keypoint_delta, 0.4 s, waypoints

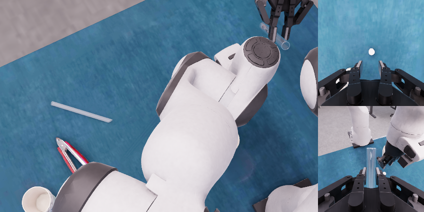R 284 851 426, -2 66 -75, -100 -4 -1, 19. L 198 1006 305, 2 100 1, 87 -2 49, 36. Camera 1112, 0 96 28, 100 0 0

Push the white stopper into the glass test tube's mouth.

R499500505491494497528497497 L500512515498501504492499496
